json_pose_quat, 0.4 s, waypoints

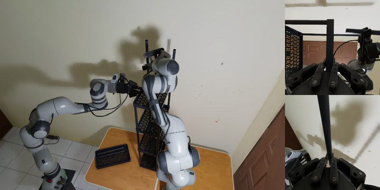R 444 -226 903, 78 44 -46, 52 -85 7, 16. L 337 -200 771, -3 -100 0, 0 0 100, 28. Camera -585 -351 1545, 74 12 -66, 15 -99 -1
{"right": {"position": [0.444, -0.226, 0.903], "rotation": [0.114, -0.816, -0.247, -0.509], "gripper": 0.016}, "left": {"position": [0.337, -0.200, 0.771], "rotation": [0.708, 0.706, -0.012, -0.012], "gripper": 0.028}}

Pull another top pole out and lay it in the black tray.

{"right": {"position": [0.299, -0.167, 0.943], "rotation": [0.039, -0.764, -0.375, -0.524], "gripper": 0.000}, "left": {"gripper": 0.000}}
